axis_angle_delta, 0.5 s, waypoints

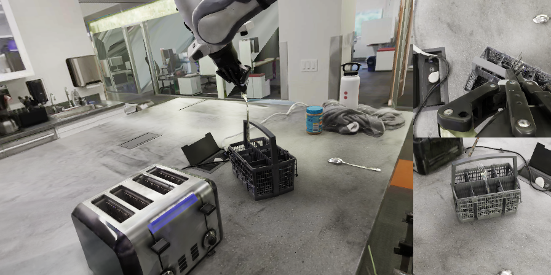R 670 -141 341, -8 -54 -84, -99 17 -2, 3. Camera 229 567 504, 62 -70 -36, -78 -62 -13

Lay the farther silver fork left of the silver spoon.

position: -9.3 -0.4 -1.0; rotation: 0.90 0.41 -0.17 26.0; gripper: 0.0
